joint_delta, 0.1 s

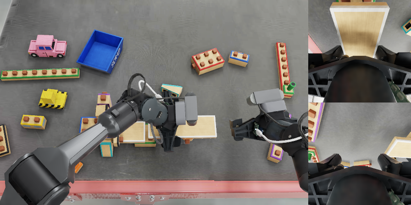R joints -13 67 -44 19 38 -30, 301 -300 132, 56 9 -82, -15 99 0, 76. L joints -42 117 -96 -22 49 60, 313 -112 78, 10 -51 -85, 99 -2 13, 63. Camera -6 -4 840, 46 -5 -88, -4 -100 3

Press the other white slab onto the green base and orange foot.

R500500500500500500501 L500495502507496493459
